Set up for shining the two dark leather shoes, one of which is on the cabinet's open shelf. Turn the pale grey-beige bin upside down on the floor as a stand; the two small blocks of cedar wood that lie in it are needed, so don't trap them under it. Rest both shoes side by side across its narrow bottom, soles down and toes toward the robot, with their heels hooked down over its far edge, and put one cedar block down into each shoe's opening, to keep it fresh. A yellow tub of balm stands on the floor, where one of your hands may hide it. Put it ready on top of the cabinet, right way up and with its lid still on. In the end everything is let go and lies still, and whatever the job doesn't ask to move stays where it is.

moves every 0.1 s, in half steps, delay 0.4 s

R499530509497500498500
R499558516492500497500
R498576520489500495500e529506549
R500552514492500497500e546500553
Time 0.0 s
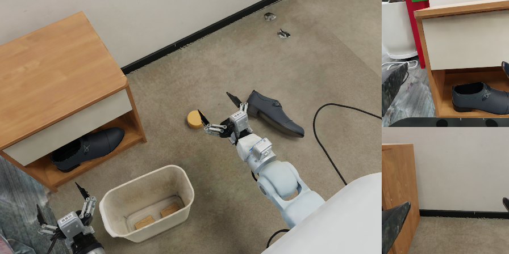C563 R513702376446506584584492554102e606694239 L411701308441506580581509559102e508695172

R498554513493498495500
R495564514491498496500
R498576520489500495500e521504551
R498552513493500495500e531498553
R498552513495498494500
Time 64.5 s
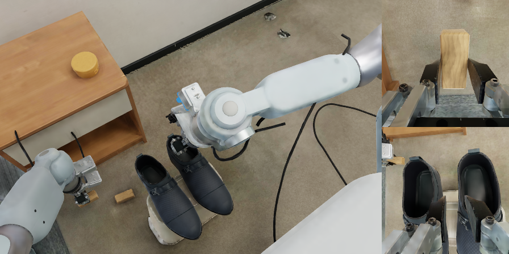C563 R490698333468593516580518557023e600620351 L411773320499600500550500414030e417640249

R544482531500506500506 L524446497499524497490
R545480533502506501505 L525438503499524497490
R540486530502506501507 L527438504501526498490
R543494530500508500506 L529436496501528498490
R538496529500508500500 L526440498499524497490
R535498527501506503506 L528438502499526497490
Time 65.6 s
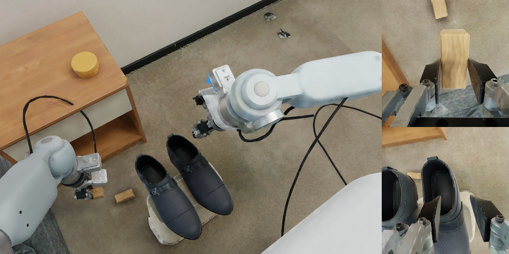C563 R508695345469593520585518549039e620618343 L421749318502600499515498401030e412624245

R528504519500506500506 L525438503501524498490
R530504520500506500505 L526436498501528498490
R526504518500506500500 L523440501501524498490
R525504517500506500507 L524438500501524498490
R526504518500508500506 L527434499501528498490
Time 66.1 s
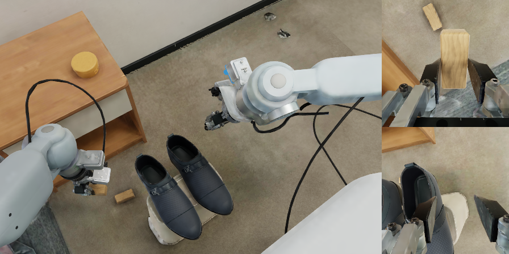C563 R516696351471593522588517544047e628617338 L428734317503600497492497400030e410615242

R525502517500508500500 L523438501501524498490
R520502516500506500507 L526440501501524498490
R522502518500506500506 L529436500499528497490
R520504516500506500500 L527440504501524498490
R519504515500508500506 L536444508501524498490
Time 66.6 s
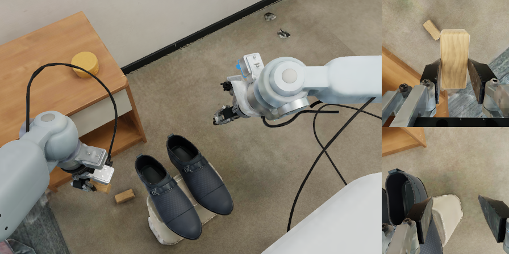C563 R522696355472593523590517539054e633617334 L434721317504600496472498404030e410608240

R519504515500508500506 L548448504499528497490
R519502515500508500500 L548452509501524498490
R517502514500508500507 L553466512501524498490e520458524
R517502514502508501506 L564474513499528497490e527458535
R515504513500506500500e511508488 L555478511499526497490
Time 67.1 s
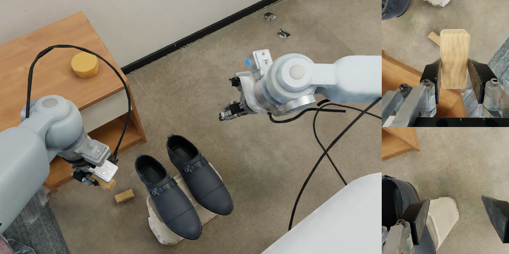C563 R527697358474593524592517534064e637617331 L442707317505600494450498413030e411601241

R515504510500506500506 L556488514501524498490
R515502513500508500505 L565494518501526498490
R514500512500508500500 L565496518499526497490e533478544
R513500514500508500507 L559510517499524497490e534484546
R515502513500508500506 L556520517500524500490
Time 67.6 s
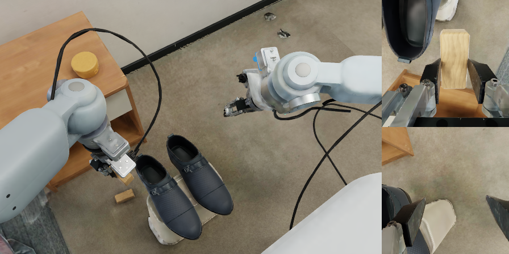C563 R531697361475593526594517528073e639617328 L457701320505600493431499428030e417594250

R512502511500508500500 L543518512500516500490
R512502511500508500506 L524532507499506497490
R514502512500510500506 L508546506
R515502513500510500510 L506560499
R515502510500510500507 L504560498
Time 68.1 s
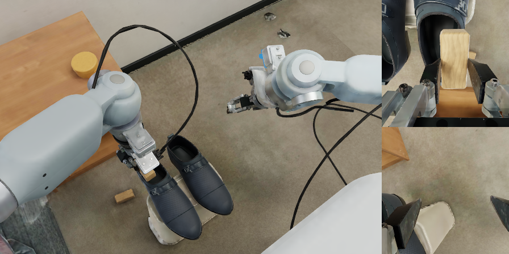C563 R534697363477593527596517523080e641617327 L470704323505599491419499442030e423594258

R515502510500512500509 L500546500
R515502510500510500506 L500534500
R513502509500510500509 L501516503502500501514e494524501
R512502511500512500507 L502506501500500500508e494520498
R505502506500506500505 L504470501500500500506
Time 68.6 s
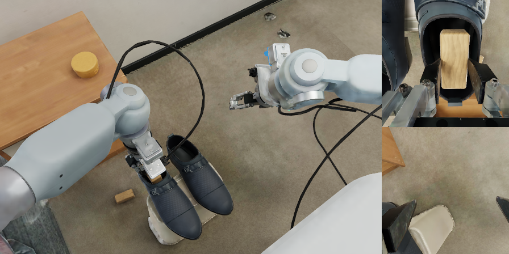C563 R537697365479593529597517515092e642617326 L471717323506599492418500442030e424600262

R503502502 L502444501
L501450506
L499462504
L501464498
L502460504
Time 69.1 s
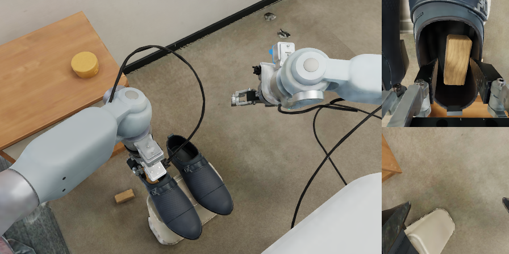C563 R539698367481593531598517509101e642617325 L471714323505599491418499442038e423601261

L502468504
L502476501
L500478500
L500480500e507474497
L502482501e508472498
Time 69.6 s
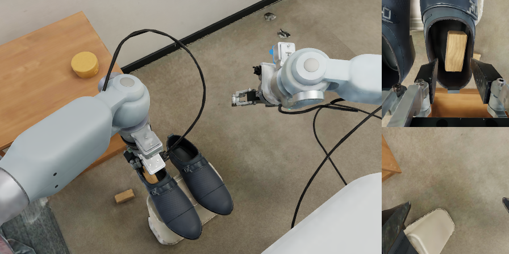C563 R539698367481593531598517509101e643617325 L471705324505600492418499442038e423595260

L499484502
L500484500
L500488500
L502494501
hold
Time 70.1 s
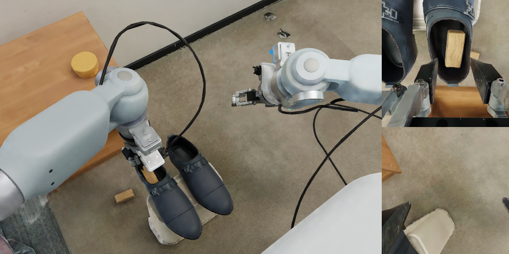C563 R539698367481593531598517509101e643617325 L471701324505600492418500442038e424592259

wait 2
L472498495501488498500
L442498492501476498500
L426500490501472498500
L431500491501474498505
L428500492501472498505
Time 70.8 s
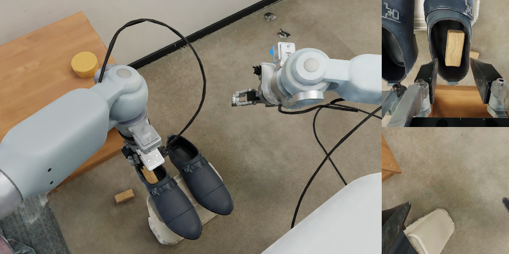C563 R539698367481593531598517509101e643617325 L470700323506600492420500440038e423591257

L430500493501472498500e482492463
L430508493501472498500e485494465
L427514493501472498500
L431516491501472498500
L441534493501472498506
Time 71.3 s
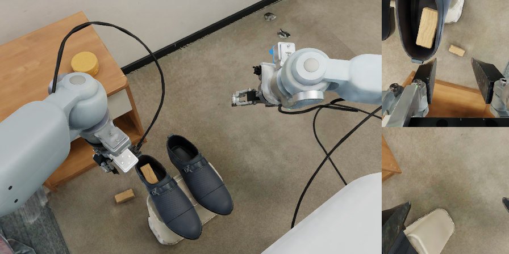C563 R539698367481593531598517509101e643617325 L452700321509599495437502423042e416592247

L452552496501470498506
L457560492499472497505
L472564495499474497505
L487572501501472498500
L498572499499474497500
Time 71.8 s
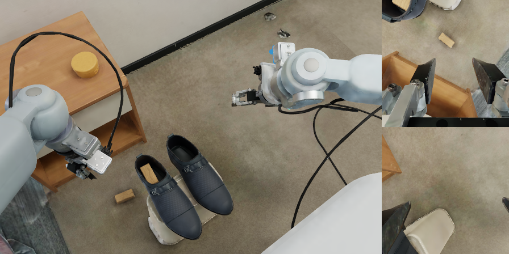C563 R539698367481593531598517509101e643617325 L437706320512599499458504409046e413594240

L501572498499472497500
L503574502501470498500
L506562499499476497500e494548501
L507562497499474497506e494552498
L504568505501466498506
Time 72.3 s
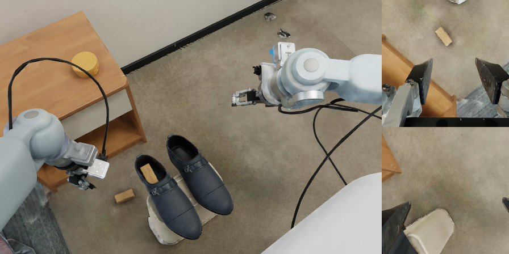C563 R539698367481593531598517509101e643617325 L433724321513599504484506401050e410604240

L506552499499476497505
L506550499499474497505
L504556508503464499500
L508568498501462498505
L508566498501462496500
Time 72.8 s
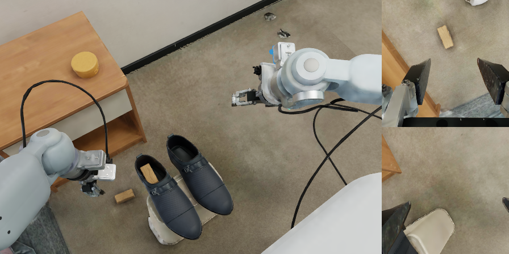C563 R539698367481593531598517509101e643617325 L435738320514599507505506400056e410614241

L503558502501460496506
L502556501499460497500
L504550501502460497506e501556484
L504548501502460497500e504556481
L507546497501460496505
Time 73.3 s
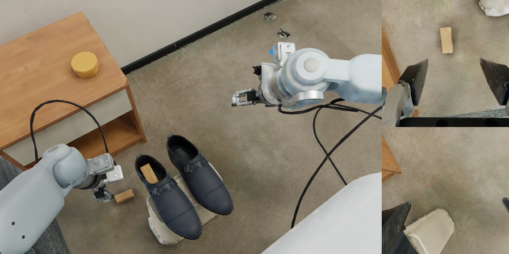C563 R539698367481593531598517509101e643617325 L436752322513598513539507408062e410625240

L507542500502462497500
L503538499501462498505
L504538498499460497500
L504534501501460496506e509532494
L504532501502460497500e508526496
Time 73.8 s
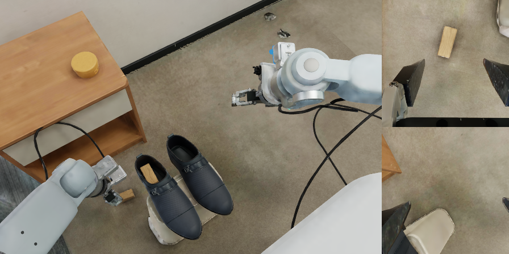C563 R539698367481593531598517509101e643617325 L437763323509598519569508428069e411637237

L500530500501462498506
L505530496499462497500
L504526498501462498505e508518503
L501524498501462498500
L505524496501462496506
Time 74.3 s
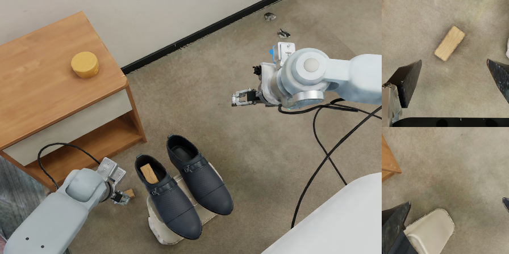C563 R539698367481593531598517509101e643617325 L437771324504597523592506461077e413647234

L506522499501462496500
L504520501501460498506e511518505
L504518501502462497500e508508513
L501512498500480500500
L497510498500478500500
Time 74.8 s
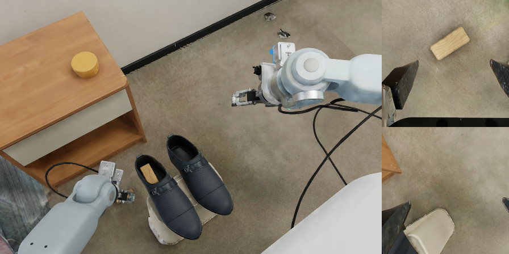C563 R539698367481593531598517509101e643617325 L437776324498597524600504492083e415653233

L503514499501466498500e509510508
L506516499502460497506e509510511
L501516498501462498506
L498510499500478500505
L502506497
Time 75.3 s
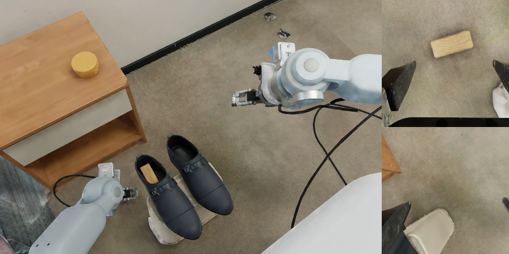C563 R540698367481593531598517509101e643617325 L438780324492597524597501525087e418657234

hold
hold
hold
L495530507
L493558517500496500500
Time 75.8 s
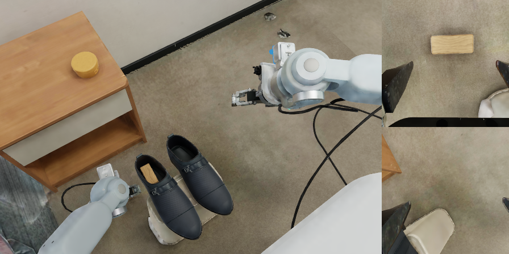C563 R540698367481593531598517509101e643617325 L438782324490597524593501538092e421660236

L492556512
L488550506
L486552510
L491544506
L490532500
L492516502499498502463
L497506501500500500463
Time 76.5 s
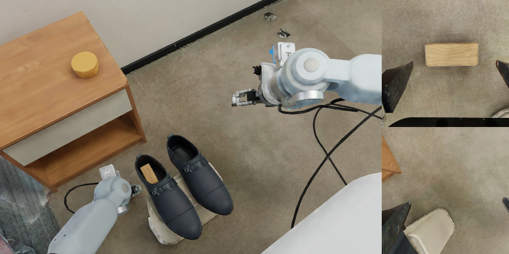C563 R540698367481593531598517509101e643617325 L437793328490596524592500539092e425664240

L500502500500500500472e498494506
L498500499500500500489e498492506
L498502499500500500488
L498500499500500500488
L497452498
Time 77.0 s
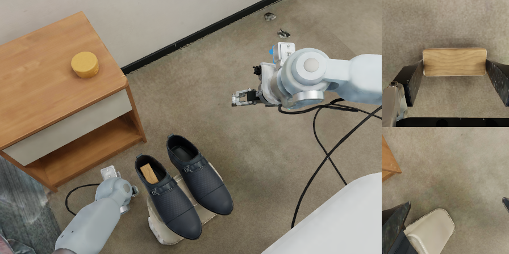C563 R540698367481593531598517509101e643617325 L436797328489597524592500540068e427666242

L497406498
L494374505
L499372504
L502424501
L507472507
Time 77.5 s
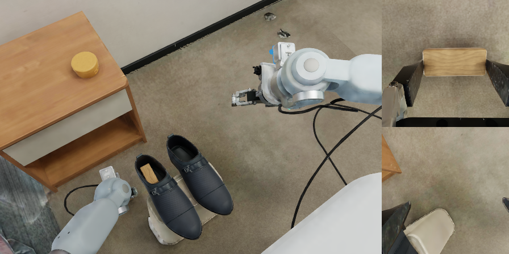C563 R540698367481593531598517509101e643617325 L434790326488597522591502541068e424663240

L510500500
L507502497
L507502497
L504502498
hold
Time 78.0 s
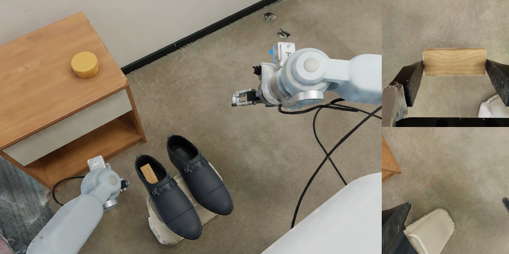C563 R540698367481593531598517509101e643617325 L433773327489596524592501540068e417654235

hold
hold
hold
hold
L506454495498514499490
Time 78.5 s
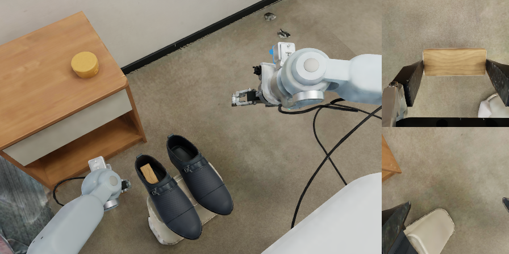C563 R540698367481593531598517509101e643617325 L434774327489597523592501540068e415652234

L513410485499530497490
L511382488502536497490
L516386484501536498490
L519388484501536498490e468406480
L519386484499536497490e471364500
L510384482500536500490
L506386480500536500490
L505390475500534500490e511334505
